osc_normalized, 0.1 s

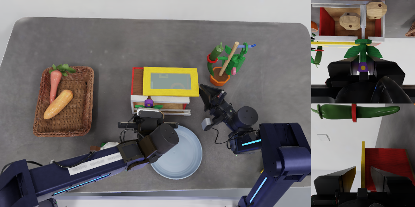R 418 -181 130, 76 65 0, 1 -1 -100, 31. L 317 5 173, 90 0 -44, 0 100 -2, 13. Camera 11 10 865, 43 -3 -90, 0 -100 4

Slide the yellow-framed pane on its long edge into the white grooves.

[0.020, 0.017, 0.001, 0.000, 0.000, 0.000, 0.32, 0.000, 0.000, 0.000, 0.000, 0.000, 0.000, 1.00]
